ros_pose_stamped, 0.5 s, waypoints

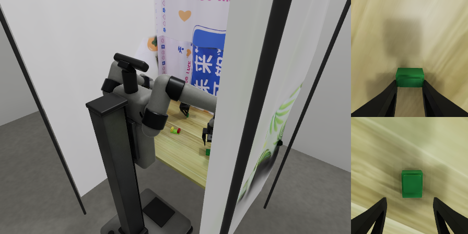R 338 -220 65, -17 -9 -98, -48 88 0, 56. L 567 126 25, 10 -14 -98, -88 -47 -2, 30. Camera -524 -661 912, 64 52 -56, 63 -77 0
right_pose: {position: {x: 0.3379, y: -0.2204, z: 0.0650}, orientation: {x: 0.244, y: -0.965, z: 0.022, w: 0.092}}
right_gripper: {position: 0.0556}
left_pose: {position: {x: 0.5667, y: 0.1260, z: 0.0254}, orientation: {x: 0.855, y: -0.511, z: 0.078, w: 0.038}}
left_gripper: {position: 0.0301}

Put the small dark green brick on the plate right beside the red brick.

right_pose: {position: {x: 0.3378, y: -0.2204, z: 0.0650}, orientation: {x: 0.245, y: -0.965, z: 0.022, w: 0.092}}
right_gripper: {position: 0.0561}
left_pose: {position: {x: 0.5540, y: 0.1242, z: 0.0578}, orientation: {x: 0.856, y: -0.509, z: 0.077, w: 0.038}}
left_gripper: {position: 0.0255}
